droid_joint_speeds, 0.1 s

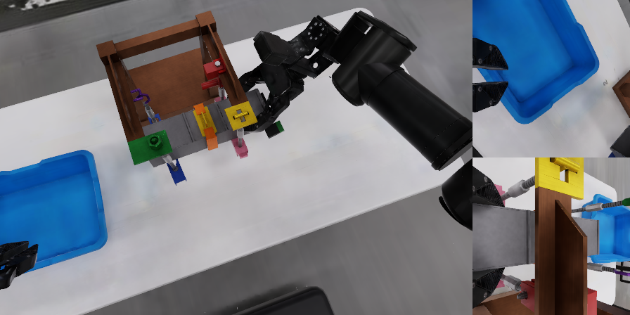R joints -54 -25 49 -49 -7 1 75, 554 -96 156, -3 72 -70, 100 5 0, 72. L joints -50 89 -68 -115 72 41 -8, 406 370 167, 38 -26 -89, -57 -83 0, 15. Camera 227 17 817, 33 -11 -94, -32 -95 0

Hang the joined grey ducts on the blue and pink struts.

[-0.01, 0.03, 0.01, 0.06, 0.00, -0.04, 0.00, 0.71, 0.00, 0.00, 0.00, 0.00, 0.00, 0.00, 0.00, 0.86]
